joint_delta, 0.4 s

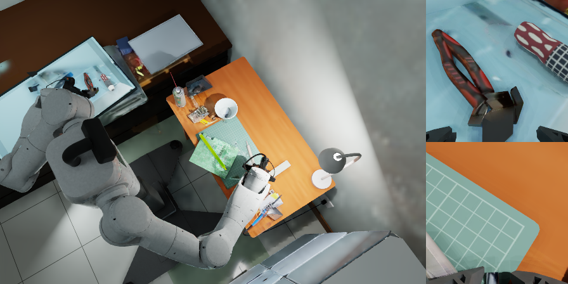R joints -39 -42 16 -76 63 41 6, 526 -223 21, 40 25 -88, 52 -85 0, 18. L joints 160 -104 -144 -132 -47 38 -1, 12 502 90, 39 46 -80, 77 -64 0, 46. Camera 193 -372 1393, 15 26 -95, 86 -51 0

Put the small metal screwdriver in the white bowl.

R499490493520493488508499 L500500500500500500500501
